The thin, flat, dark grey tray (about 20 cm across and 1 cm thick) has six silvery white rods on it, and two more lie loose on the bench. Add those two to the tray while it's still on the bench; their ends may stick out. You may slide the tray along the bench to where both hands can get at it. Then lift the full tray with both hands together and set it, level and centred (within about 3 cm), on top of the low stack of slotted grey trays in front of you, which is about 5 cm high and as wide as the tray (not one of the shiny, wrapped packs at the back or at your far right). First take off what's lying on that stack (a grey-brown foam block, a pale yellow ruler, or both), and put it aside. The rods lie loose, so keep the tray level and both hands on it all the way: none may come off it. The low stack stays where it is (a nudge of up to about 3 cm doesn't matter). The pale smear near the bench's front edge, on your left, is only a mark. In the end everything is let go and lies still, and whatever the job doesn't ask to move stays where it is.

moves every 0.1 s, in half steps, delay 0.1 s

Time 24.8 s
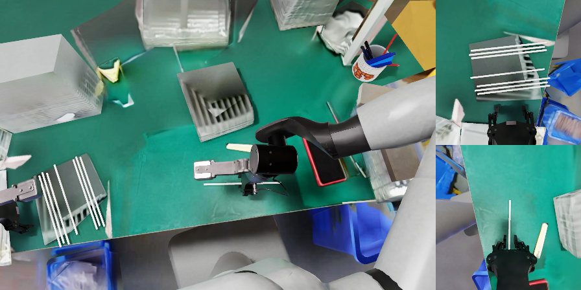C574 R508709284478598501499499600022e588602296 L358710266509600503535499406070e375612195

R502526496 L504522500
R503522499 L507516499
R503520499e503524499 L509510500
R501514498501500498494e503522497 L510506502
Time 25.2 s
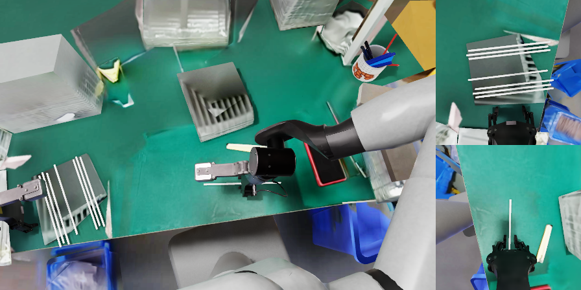C574 R508713284478598501499499600022e586604296 L359713266509600503535499406070e375613196

R502510496498500499494 L512506503
R502510495498500499491 L514504504
R503510493496500498494 L514502502
R504510491496500498493 L514502502
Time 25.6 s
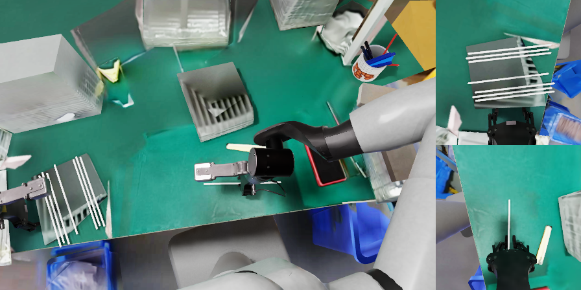C574 R507714285478598502499498600012e587606296 L361714267509600502535499406070e375613196

R505508489 L517502505
R507506490496500498493 L521502507
R506504492 L526500509
R506494492 L530500511
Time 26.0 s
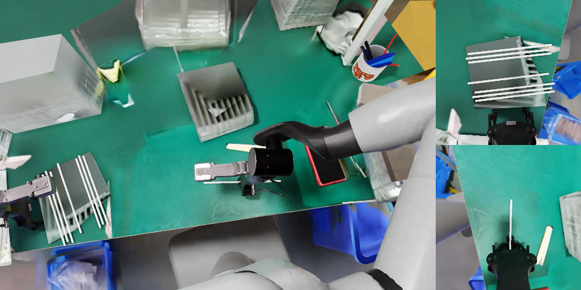C574 R508715285478598502499498600004e586606296 L364714268508600502535499406070e375613197

R506484492 L532500512
R502474496 L532500512
R499470502 L532500512
R497470503 L531500514
